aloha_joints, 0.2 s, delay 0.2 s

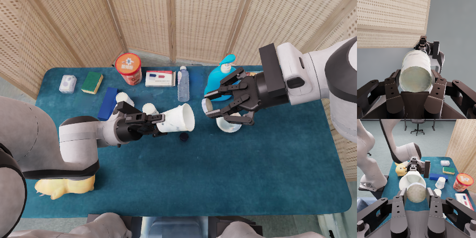R joints 30 -37 -27 -144 41 108 -146, 358 -81 434, -6 82 -57, 100 8 0, 37. L joints -3 7 12 -158 -93 60 25, 337 35 350, 4 -88 48, 1 48 88, 55. Camera 153 -11 849, 37 2 -93, 6 -100 0
[-0.060, 0.123, 0.209, -2.754, -1.626, 1.041, 0.442, 0.65, 0.521, -0.649, -0.478, -2.509, 0.719, 1.878, -2.553, 0.43]

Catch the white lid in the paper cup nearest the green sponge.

[-0.081, 0.191, 0.163, -2.729, -1.729, 0.952, 0.507, 0.65, 0.521, -0.649, -0.478, -2.509, 0.719, 1.878, -2.553, 0.31]
